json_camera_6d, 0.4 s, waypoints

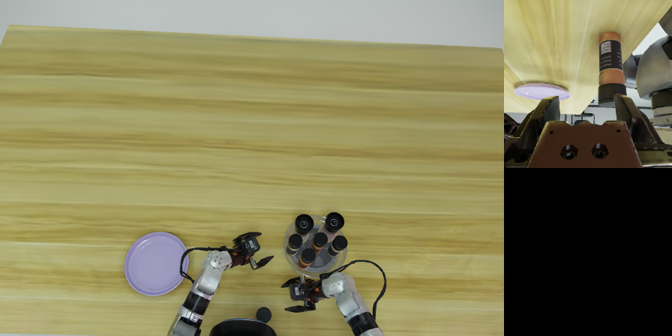R 94 354 1047, -75 37 55, 12 90 -43, 51. L 36 225 1098, 79 -15 60, -45 -80 39, 65. Camera 1218, 2 -44 -90
{"right": {"position": [0.094, 0.354, 1.047], "rotation": [0.648, 0.253, 0.718, 0.124, 0.896, -0.427], "gripper": 0.051}, "left": {"position": [0.036, 0.225, 1.098], "rotation": [-0.420, 0.579, 0.699, -0.454, -0.801, 0.391], "gripper": 0.065}}

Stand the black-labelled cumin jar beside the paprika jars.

{"right": {"position": [0.084, 0.385, 1.050], "rotation": [0.647, 0.124, 0.752, 0.330, 0.844, -0.424], "gripper": 0.052}, "left": {"position": [0.036, 0.224, 1.098], "rotation": [-0.419, 0.578, 0.700, -0.454, -0.801, 0.390], "gripper": 0.066}}
